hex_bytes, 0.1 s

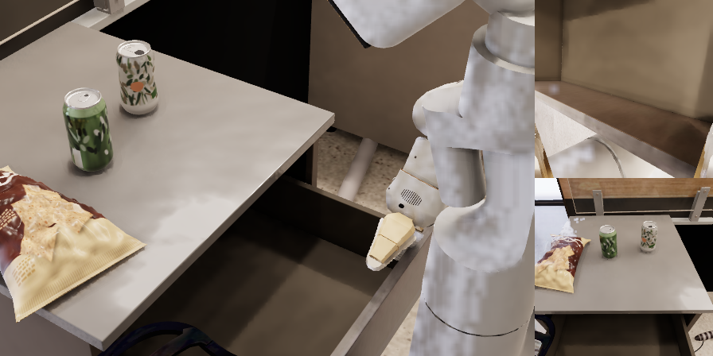R 176 899 889, -45 78 -44, 34 60 72, 161. Camera 777, 0 63 78, 100 0 0

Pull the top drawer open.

81C7C37AD7FD7F9805000
